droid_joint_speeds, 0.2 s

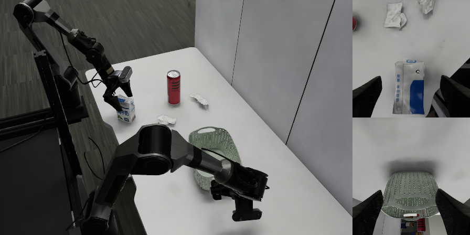R joints -21 116 -76 36 67 61, 375 -326 100, 11 55 -83, -98 19 -1, 79. L joints -29 67 -20 -10 22 22, 187 190 95, 31 -28 -91, -66 -76 1, 86. Camera 20 -824 912, 26 70 -67, 93 -36 0

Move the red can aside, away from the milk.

[0.00, 0.00, 0.00, 0.00, 0.00, 0.00, 0.20, 0.08, -0.44, -0.39, 0.36, 0.72, -0.48, 0.13]
